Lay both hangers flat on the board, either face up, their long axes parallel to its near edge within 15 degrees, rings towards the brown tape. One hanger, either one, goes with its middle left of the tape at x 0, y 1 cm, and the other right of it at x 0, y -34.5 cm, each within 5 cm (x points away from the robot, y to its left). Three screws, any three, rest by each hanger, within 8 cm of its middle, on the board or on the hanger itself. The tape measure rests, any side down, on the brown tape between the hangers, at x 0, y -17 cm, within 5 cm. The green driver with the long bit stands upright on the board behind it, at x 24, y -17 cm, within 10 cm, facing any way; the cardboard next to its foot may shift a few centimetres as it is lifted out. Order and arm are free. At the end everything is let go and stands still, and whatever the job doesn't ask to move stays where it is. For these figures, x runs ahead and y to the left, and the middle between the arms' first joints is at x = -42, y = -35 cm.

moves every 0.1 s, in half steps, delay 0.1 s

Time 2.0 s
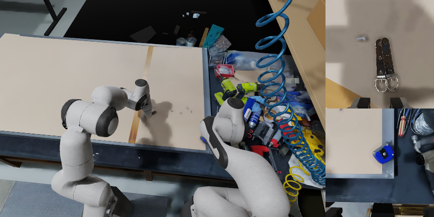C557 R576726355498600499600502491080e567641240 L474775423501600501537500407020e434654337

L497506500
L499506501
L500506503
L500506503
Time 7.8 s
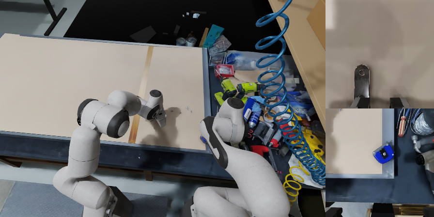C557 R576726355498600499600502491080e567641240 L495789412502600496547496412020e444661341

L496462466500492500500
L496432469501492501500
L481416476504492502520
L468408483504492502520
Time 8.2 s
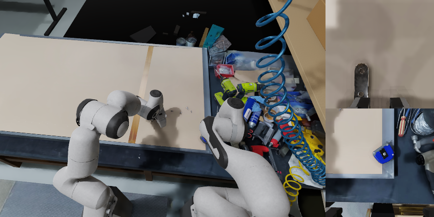C557 R576726355498600499600502491080e567641240 L495783411501600497547497412035e443658338

L460430485504492502511
L452456486504492502500
L455480487503494503500
L461492487
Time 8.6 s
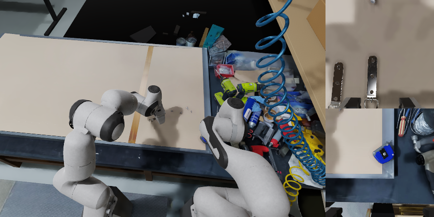C557 R576726355498600499600502491080e567641240 L490777412500600499549499413039e441654334

L468496489
L472494490
L472492490
L471492492
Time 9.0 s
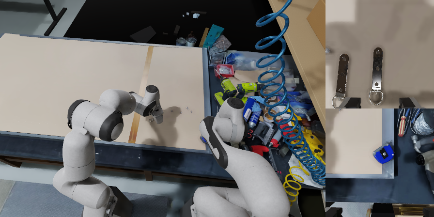C557 R576726355498600499600502491080e567641240 L488777412500600498550498413039e440654334

L475490490
L479490489
L485490487
L487490485
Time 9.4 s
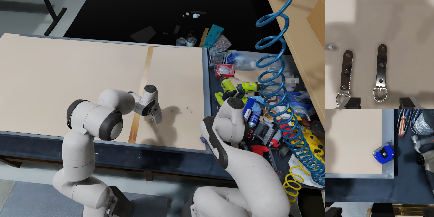C557 R576726355498600499600502491080e567641240 L487777413500600498550498413039e439653334

L488490484
L488490487
L492490491
L496494496
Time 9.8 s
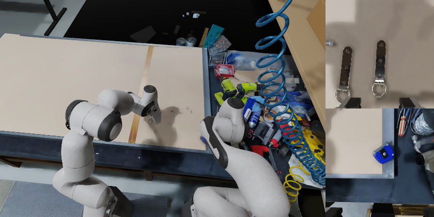C557 R576726355498600499600502491080e567641240 L485776411500600499550499413039e439652333

hold
L503502500
L504504502
L506504503
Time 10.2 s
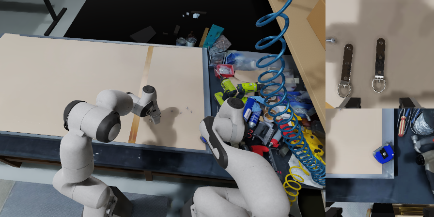C557 R576726355498600499600502491080e567641240 L485775411500600499550500413039e438651332

L506504503
L504504504
L503504503
L501504504
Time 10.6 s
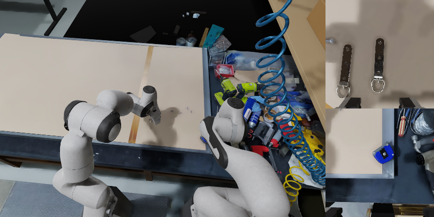C557 R576726355498600499600502491080e567641240 L485776411500600499550500413039e438651332

L503504503
L503504503
L504504504
L504504504
L504504504
L504502504
L503502503
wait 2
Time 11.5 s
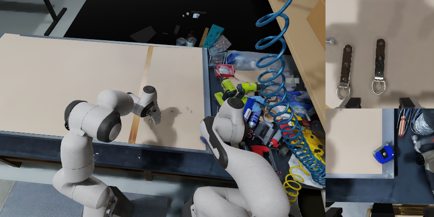C557 R576726355498600499600502491080e567641240 L485776411500600499550500413039e439652333

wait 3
L503512503500502500500
L504524507500506500500
L504544510501508499500
L505554512501510499500
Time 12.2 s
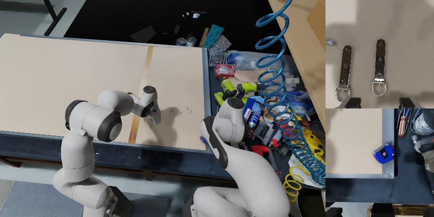C557 R576726355498600499600502491080e567641240 L486779412500600499549499413039e440654335

L504558513500510500500
L502540511501508501500
L501528510501506501500
L498520510501506501500
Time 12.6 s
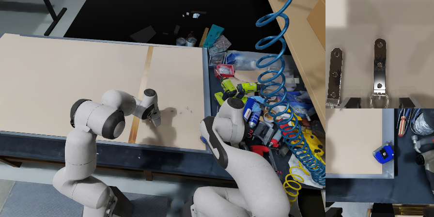C557 R576726355498600499600502491080e567641240 L486786412501600499547499412039e441657338

L497514506501506501500
L497512506503506503500
L496512504
L494512503
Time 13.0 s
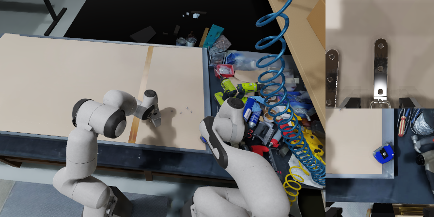C557 R576726355498600499600502491080e567641240 L486788413501600499546499411039e442658339

L494512503
L493514501
L493514501
L493514498
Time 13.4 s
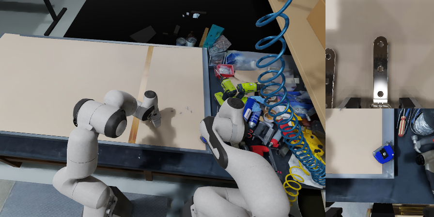C557 R576726355498600499600502491080e567641240 L486790412501600499546499411039e442659340

L493512498
L500500500500500500500
hold
L499498499
hold
L496502498
L492504497501502501500
L492504497501502501495
L492504497501502501495
L492504497501502501495
